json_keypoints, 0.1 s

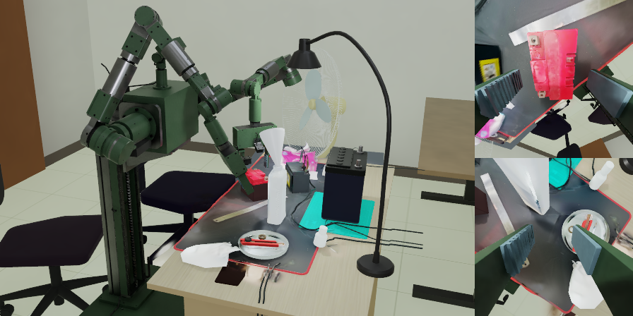R 409 -238 152, 39 22 -89, 57 -82 4, 47. L 345 35 118, 0 1 -100, -74 -67 -1, 85. Camera 905 -1674 802, -32 88 -34, 94 34 0
{"right": {"points": [362.1, -264.3, 259.2, 389.6, -209.9, 150.6, 428.0, -265.1, 153.5]}, "left": {"points": [344.9, 34.0, 237.8, 306.1, -0.3, 117.5, 384.0, 70.0, 118.2]}}

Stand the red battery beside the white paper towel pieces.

{"right": {"points": [362.1, -264.4, 259.1, 389.5, -209.8, 150.4, 428.0, -265.4, 153.3]}, "left": {"points": [344.9, 34.5, 233.9, 306.8, -0.6, 113.6, 383.6, 71.0, 114.2]}}
